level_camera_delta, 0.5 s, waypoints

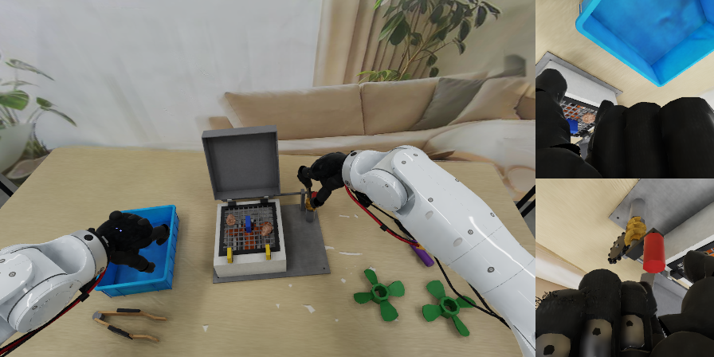R 84 550 454, -41 91 -9, 16 -2 -99, 38, tips -23 -106 223, -16 -164 199, -1 -115 125, 6 -114 112, 16 -123 108. L -277 549 300, 26 97 -3, 11 0 99, 43, tips -18 118 210, -1 168 197, 0 121 121, 2 119 99, 18 123 95. Camera 721, -4 74 68, 100 5 0

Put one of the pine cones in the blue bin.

R540460490501524498504t501499500 L540510530498517496499t500500500
